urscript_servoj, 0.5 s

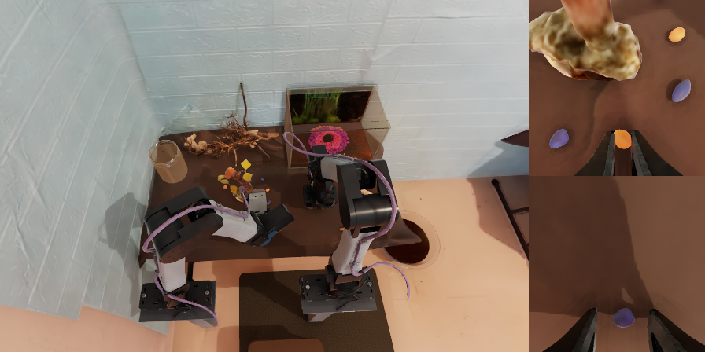R joints 5 100 50 -41 0 8, 265 -206 15, -2 1 -100, -5 -100 -1, 33. L joints -62 105 42 -7 -39 -59, 247 -5 17, 68 6 -73, 8 -100 -2, 10. Camera -166 -25 930, 52 -1 -85, -5 -100 -2
servoj([0.0847, 1.7438, 0.8768, -0.7207, -0.0059, 0.1357]) # right
rq_move(161) # right
servoj([-1.0750, 1.8352, 0.7393, -0.1262, -0.6803, -1.0213]) # left
rq_move(226) # left

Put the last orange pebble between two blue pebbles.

servoj([0.0847, 1.7438, 0.8770, -0.7238, -0.0076, 0.1357]) # right
rq_move(247) # right
servoj([-1.0811, 1.8281, 0.7387, -0.1318, -0.6966, -1.0315]) # left
rq_move(176) # left
